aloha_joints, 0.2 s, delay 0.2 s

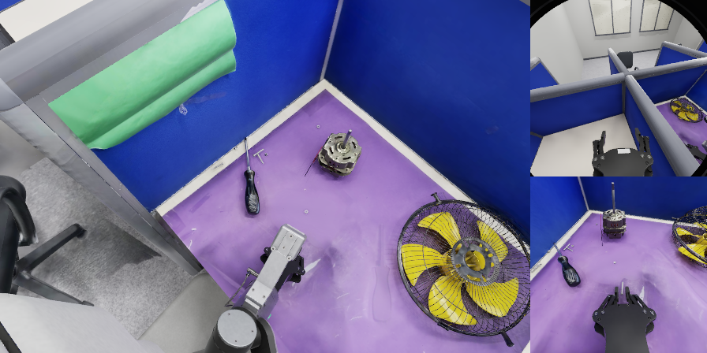R joints -8 16 -52 -115 35 32 -58, 347 -1 25, 77 11 -63, 13 -99 -1, 15. L joints -14 109 -13 -86 -84 57 -37, 470 444 530, 77 -27 -58, -34 -94 -3, 70. Camera 189 -52 748, 31 26 -92, 66 -76 1
[-0.244, 1.898, -0.222, -1.499, -1.469, 1.001, -0.654, 1.00, -0.148, 0.276, -0.910, -2.005, 0.603, 0.557, -1.014, 0.22]

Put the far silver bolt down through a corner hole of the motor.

[-0.244, 1.898, -0.222, -1.499, -1.469, 1.001, -0.654, 1.00, -0.146, 0.281, -0.914, -1.976, 0.595, 0.529, -0.993, 0.20]
